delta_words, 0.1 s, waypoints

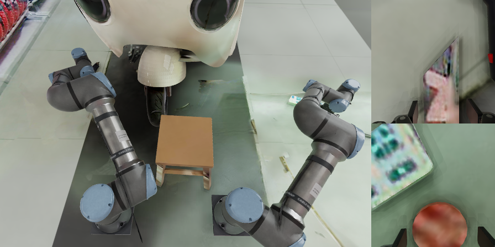R 868 1081 743, 0 100 0, 63 0 -78, 87. L -584 1084 962, 0 100 0, 63 0 77, 63. Camera 1100, 2 84 54, 100 -2 0

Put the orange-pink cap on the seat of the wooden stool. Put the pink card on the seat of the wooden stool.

R left 1 down 8 away 2 tipaway 0 open 1 L down 4 near 1 tipaway 0 close 8
